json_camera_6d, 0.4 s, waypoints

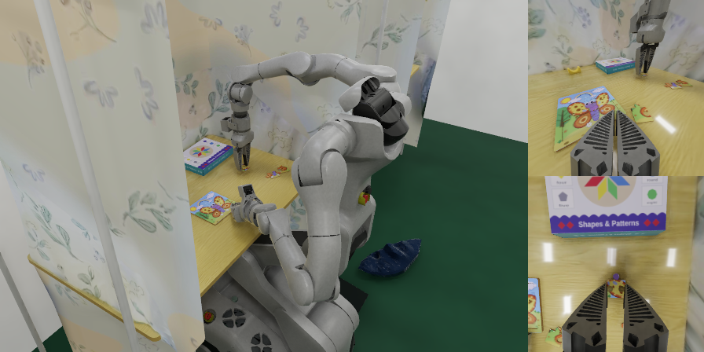R -91 -47 1893, 1 82 57, 57 -47 67, 38. L -109 113 1679, -36 -4 93, 91 -23 34, 4. Camera 1061, 0 -83 -56
{"right": {"position": [-0.091, -0.047, 1.893], "rotation": [-0.819, -0.316, 0.478, 0.573, -0.470, 0.671], "gripper": 0.038}, "left": {"position": [-0.109, 0.113, 1.679], "rotation": [-0.196, -0.973, -0.119, 0.914, -0.225, 0.339], "gripper": 0.004}}

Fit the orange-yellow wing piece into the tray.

{"right": {"position": [-0.095, -0.047, 1.890], "rotation": [-0.822, -0.317, 0.474, 0.570, -0.467, 0.676], "gripper": 0.035}, "left": {"position": [-0.109, 0.113, 1.679], "rotation": [-0.196, -0.973, -0.119, 0.914, -0.226, 0.338], "gripper": 0.004}}
